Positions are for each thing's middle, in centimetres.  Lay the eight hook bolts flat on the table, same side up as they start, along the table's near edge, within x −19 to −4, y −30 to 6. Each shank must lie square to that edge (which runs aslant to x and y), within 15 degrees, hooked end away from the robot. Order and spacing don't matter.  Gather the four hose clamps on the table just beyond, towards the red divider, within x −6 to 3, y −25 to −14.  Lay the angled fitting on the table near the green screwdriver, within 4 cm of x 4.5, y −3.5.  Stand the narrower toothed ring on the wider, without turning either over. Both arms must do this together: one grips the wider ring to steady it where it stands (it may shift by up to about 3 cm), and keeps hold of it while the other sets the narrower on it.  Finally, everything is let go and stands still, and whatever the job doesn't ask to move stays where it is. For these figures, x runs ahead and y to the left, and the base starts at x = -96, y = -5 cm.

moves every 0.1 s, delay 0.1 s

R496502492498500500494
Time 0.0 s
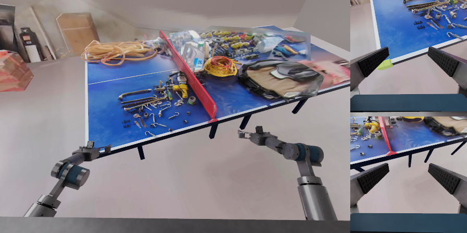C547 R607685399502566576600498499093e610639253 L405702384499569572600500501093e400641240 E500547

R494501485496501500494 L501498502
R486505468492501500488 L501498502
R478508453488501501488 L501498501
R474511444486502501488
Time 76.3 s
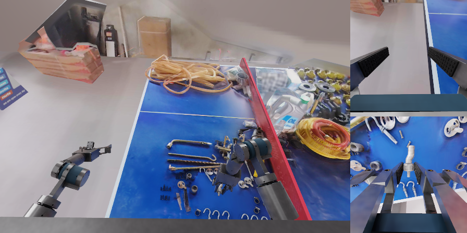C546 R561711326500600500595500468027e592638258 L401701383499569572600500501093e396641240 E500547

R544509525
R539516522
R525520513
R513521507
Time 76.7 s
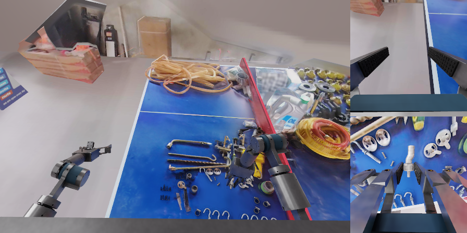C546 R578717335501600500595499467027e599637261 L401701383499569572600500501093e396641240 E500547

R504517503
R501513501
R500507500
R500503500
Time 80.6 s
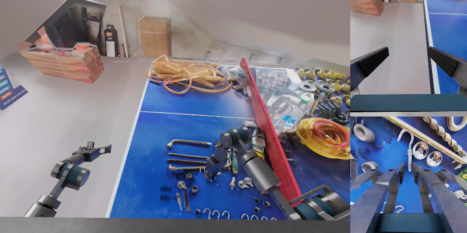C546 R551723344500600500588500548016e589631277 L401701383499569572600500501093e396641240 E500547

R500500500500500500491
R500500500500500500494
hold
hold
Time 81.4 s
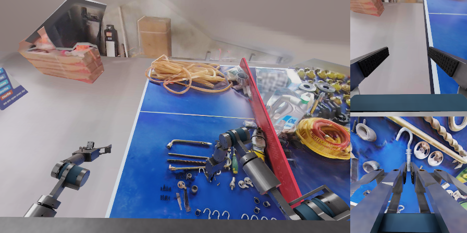C546 R550722343500600500588500548009e589631276 L401701383499569572600500501093e396641240 E500547

R499491494
R500484498
R501477498
R502472497
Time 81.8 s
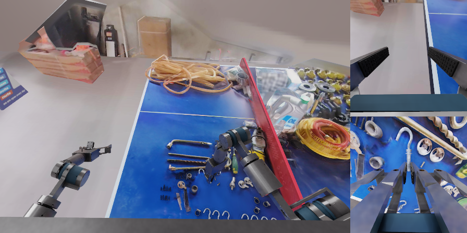C546 R549718340501600500587500548009e590632274 L401701383499569572600500501093e396641240 E500547

R509481483500505500500
R514491470500509500500
R522499453499513500500
R526500445499516500500
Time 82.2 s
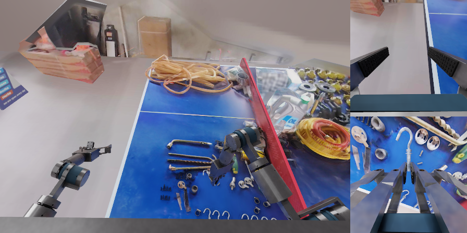C546 R554710329500600500593500537009e595636264 L401701383499569572600500501093e396641240 E500547

R529502440499516500500
R529502441500516500500
R529503440499516500500
R528504440499516500500
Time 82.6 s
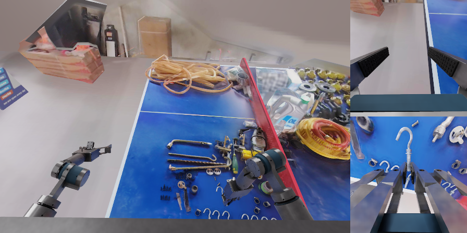C546 R566711304500600500599501513009e605640241 L401701383499569572600500501093e396641240 E500547

R525511446500514500500
R523518452500512500500
R515521468499508500500
R508522483499504499500e501496478
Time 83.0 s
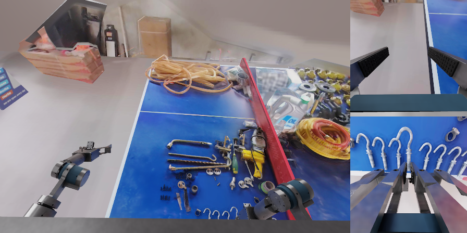C546 R574716286499600500600501496009e611639221 L402701383499569572600500501093e396641240 E500547

R503518495
R500514498
R499507500
R500503500
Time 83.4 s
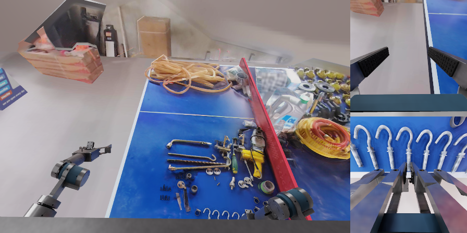C546 R576722284500600499600500493009e611638216 L401701383499569572600500501093e396641240 E500547

R500502500500500501514
R500501500500500500513
R500500499500500500509
hold
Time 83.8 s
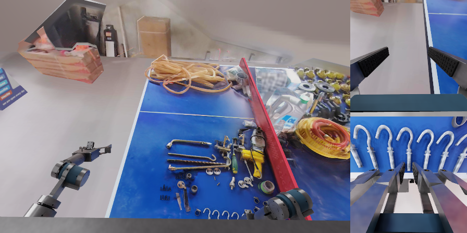C546 R575723284500600500600500493019e611638216 L401701383499569572600500501093e396641240 E500547

hold
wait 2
R500492500
R500484500
R498475501500499500500
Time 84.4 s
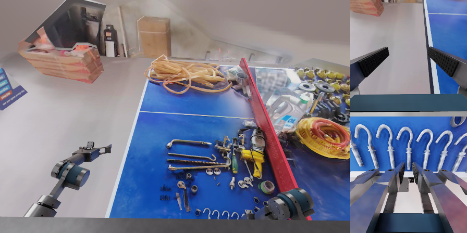C546 R575721283500600499600500493020e611638217 L401701383499569572600500501093e396641240 E500547

R496470502500497500500
R483479508500487500507
R470489513500479500507
R456495520501470500514
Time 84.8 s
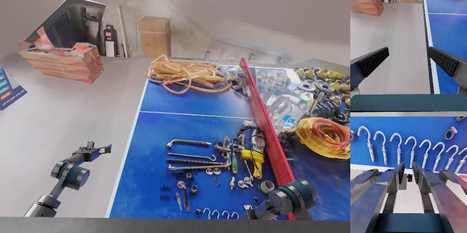C546 R571711286500600499600500507023e610639224 L401701383499569572600500501093e396641240 E500547

R447498523501463500511
R443499525500461500515
R443499526500461500510
R446498524501463500506
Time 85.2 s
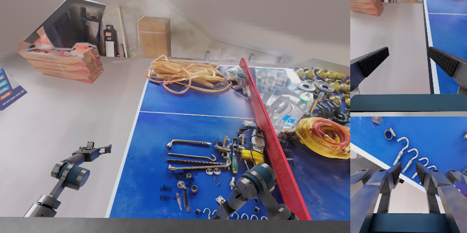C546 R547711296501600499577500564041e599641245 L401701383499569572600500501093e396641239 E500547

R449498522501465500500
R463504516500476500500
R476508511500486501500
R489511504500493500500
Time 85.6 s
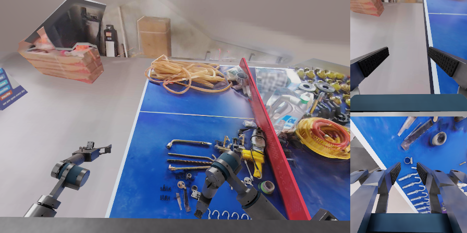C546 R531712303501600500549500587041e591639258 L401701383499569572600500501093e396641239 E500547

R497511502
R500506500
hold
hold
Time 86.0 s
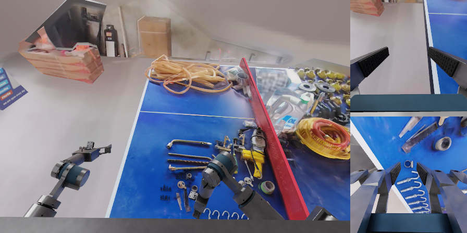C546 R530715304501600500546500589041e590639259 L401701383499569572600500501093e396641240 E500547

hold
R500505499500503501500
R501510499500506501500
R501514499500505501500
R501515500
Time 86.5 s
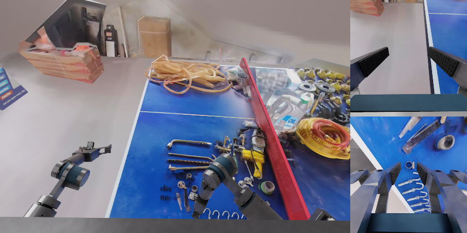C546 R529718303500600500550500587041e590639257 L401701383499569572600500501093e396641240 E500547

R501513499
R500510500
R500506500
R500503500
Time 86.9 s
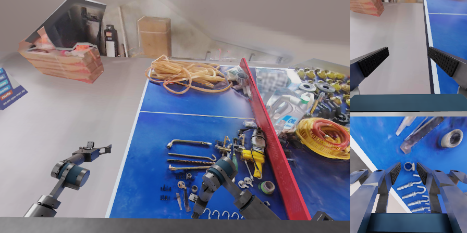C546 R530723304499600500552500586041e591640256 L401701383499569572600500501093e396641240 E500547

R500501500500501500494
R500501500500501500494
R500500500500500500488
R500500500500500500488
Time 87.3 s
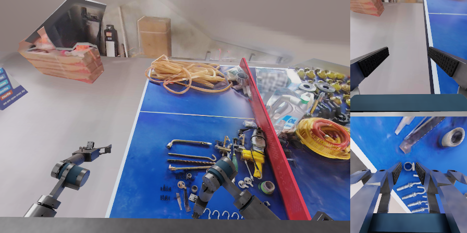C546 R530723303499600500552500586033e591640256 L401701383499569572600500501093e396641240 E500547

R500500500500500500490
R500500500500500500494
R500500500500500500495
R500492500500500500494
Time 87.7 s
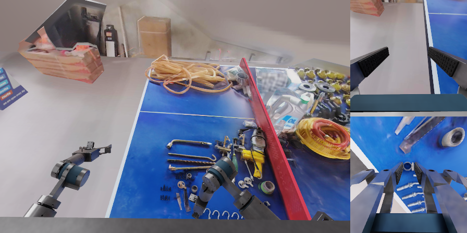C546 R530723303499600500552500586029e591640256 L401701383499569572600500501093e396641240 E500547

R500484500500500500504
R502475500
R505470500500501500500
R522479501500506500500
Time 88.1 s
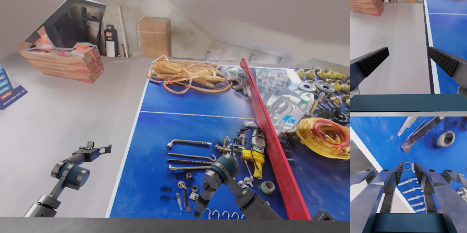C546 R531714303500600500552500585029e593640256 L401701383499569572600500501093e396641239 E500547

R538489502500510500500
R558497501499515499500
R569499501499518499500
R575501500500518499500
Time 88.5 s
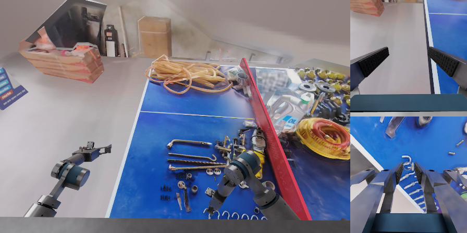C546 R549711304500600500566500575029e602640252 L401701383499569572600500501093e396641240 E500547

R575501500500518499500
R574500501500519500500
R574500501500519500500
R574502500500519499500
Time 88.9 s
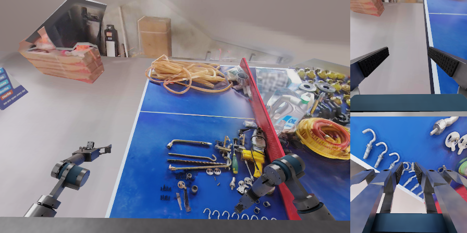C546 R580711304500600500584500554029e620637242 L401701383499569572600500501093e396641240 E500547

R574503500500519499500
R567510500499516500500
R559517500499514500500
R537520500500510500500
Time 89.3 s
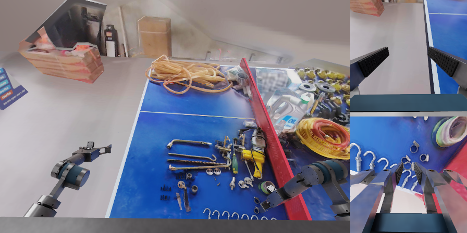C546 R611715305500600499596500528029e633632233 L401701383499569572600500501093e396641240 E500547

R519521500500505500500
R507517499
R502513500
R500508500
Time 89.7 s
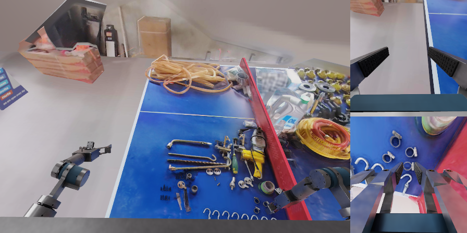C546 R617721305500600499597500523029e635631230 L401701383499569572600500501093e396641240 E500547

R500504500
R500501500500500500514
R500501500500500500512
R500501500500500500508
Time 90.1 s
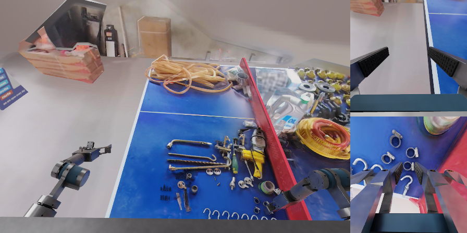C546 R616722305500600499597500523039e635631230 L401701383499569572600500501093e396641239 E500547

hold
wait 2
R500491500 L507501496500503500494
R500483500 L514501492499505500494
R498474501 L530502481498511500488
